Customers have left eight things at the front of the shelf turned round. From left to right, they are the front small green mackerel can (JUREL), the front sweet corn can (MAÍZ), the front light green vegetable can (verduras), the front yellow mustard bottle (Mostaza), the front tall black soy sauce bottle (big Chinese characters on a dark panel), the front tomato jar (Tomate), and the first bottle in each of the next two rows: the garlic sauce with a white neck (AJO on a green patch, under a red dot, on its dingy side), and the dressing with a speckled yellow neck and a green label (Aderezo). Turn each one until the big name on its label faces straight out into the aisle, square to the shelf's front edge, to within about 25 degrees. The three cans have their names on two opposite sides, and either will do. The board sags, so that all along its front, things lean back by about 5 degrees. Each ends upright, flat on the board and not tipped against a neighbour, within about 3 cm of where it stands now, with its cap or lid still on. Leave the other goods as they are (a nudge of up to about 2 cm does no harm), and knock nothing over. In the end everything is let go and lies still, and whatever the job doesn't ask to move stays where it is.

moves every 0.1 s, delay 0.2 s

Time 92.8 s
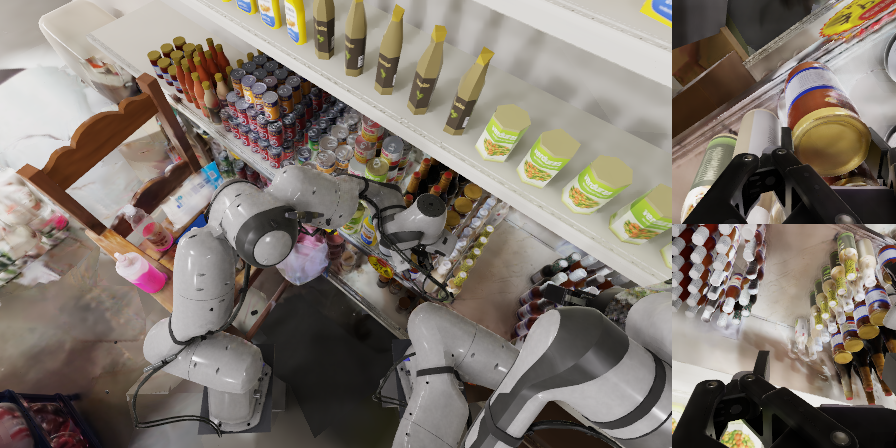C561 R607656296521588542406505535089e533682214 L567768360512599499475504597057e461646331

L496490498500496499490
L494487499501488500490
L493484499501482500490
L491483500502472501490
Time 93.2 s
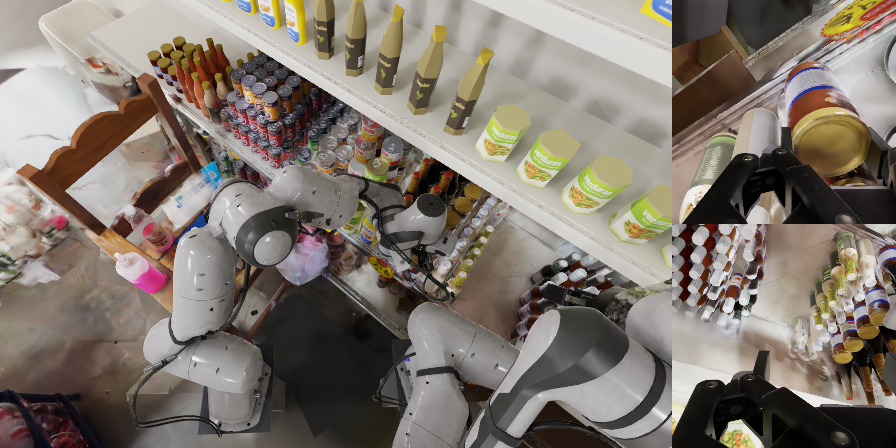C561 R607656296521588542406505535089e533682214 L567768360512599499469504595057e461646330

L489483499503465502490
L488486498503463502490
L488488497503462502490
L489490497503468501490
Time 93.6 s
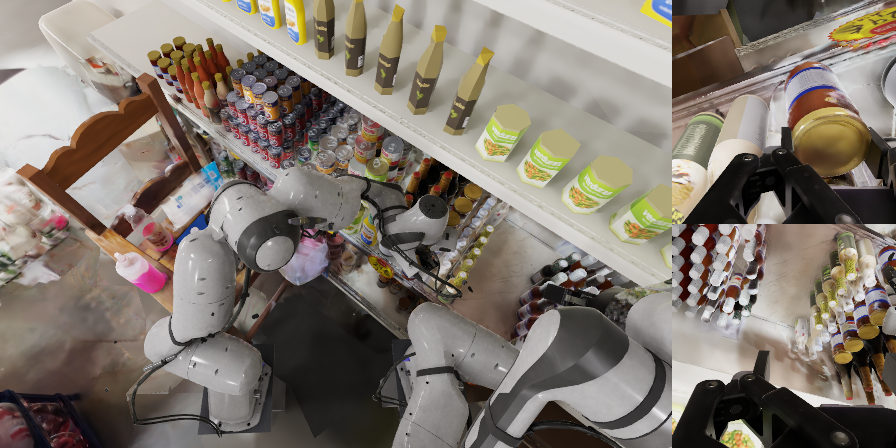C561 R607656296521588542406505535089e533682214 L567767361509599504444502583057e462644328

L489492497502473501490
L490493497501481500490
L490493498501487500490
L491492498501493499490
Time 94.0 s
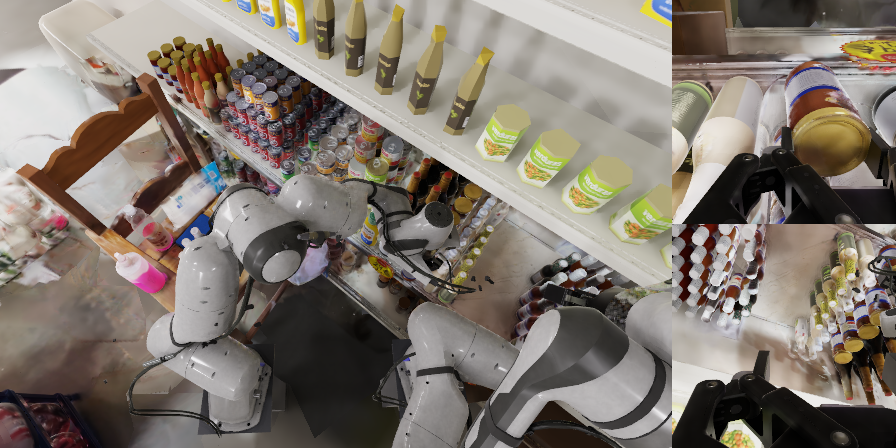C561 R607656296521588542406505535089e533682214 L566768360506599508423499563057e465643324

L491492498500496499490
L491492498
L491492497
L491492497
